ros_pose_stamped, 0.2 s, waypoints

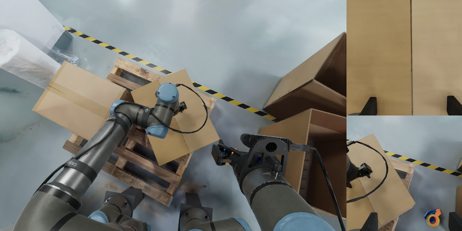R 377 -253 834, 48 2 -88, 1 -100 -2, 88. L 524 -25 483, 0 0 -100, 51 -86 0, 88. Camera 335 -105 1322, 21 9 -97, 13 -99 -6
right_pose: {position: {x: 0.3768, y: -0.2529, z: 0.8342}, orientation: {x: -0.969, y: 0.000, z: -0.248, w: 0.010}}
right_gripper: {position: 0.0876}
left_pose: {position: {x: 0.5243, y: -0.0245, z: 0.4834}, orientation: {x: -0.965, y: -0.263, z: -0.002, w: 0.002}}
left_gripper: {position: 0.0876}

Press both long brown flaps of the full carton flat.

left_pose: {position: {x: 0.5244, y: -0.0246, z: 0.4811}, orientation: {x: -0.965, y: -0.263, z: -0.001, w: 0.001}}
